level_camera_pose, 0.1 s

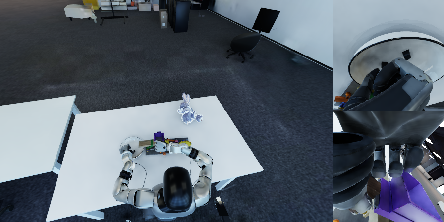R -32 888 458, -6 84 54, 100 2 9, 23, tips 6 -79 134, 6 -114 132, 13 -77 86, 27 -80 86, 39 -82 70. L -246 972 466, 36 87 33, -62 -4 79, 30, tips 7 71 135, 4 114 133, 10 78 86, 25 81 82, 38 84 71. Camera 1011, 1 75 66, 100 -2 0
R492722364494584554600502509023t500500500i500500500m500500500r500500500l500500500 L438743366536587533438496579030t500500500i500500500m500500500r500500500l500500500

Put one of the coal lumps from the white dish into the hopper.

R492722364494584554600502509027t500499500i500501500 L440744366539587530440499580027
